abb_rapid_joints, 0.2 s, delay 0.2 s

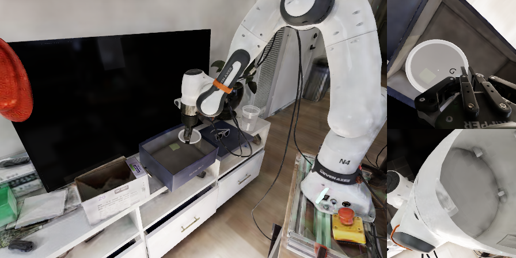R joints -20 28 18 -125 -26 157 -2, 571 -4 163, 8 -2 -100, -36 93 -5, 9. Camera 156 681 736, 41 -74 -53, -86 -50 3
MoveAbsJ [-20.5,28.2,18.2,-125.2,-26.1,156.6,-2.3], vmax, fine, tool0;
g_MoveTo 8.6;

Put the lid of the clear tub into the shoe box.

MoveAbsJ [-13.5,43.9,8.5,-117.1,-32.6,166.4,3.3], vmax, fine, tool0;
g_MoveTo 0.4;
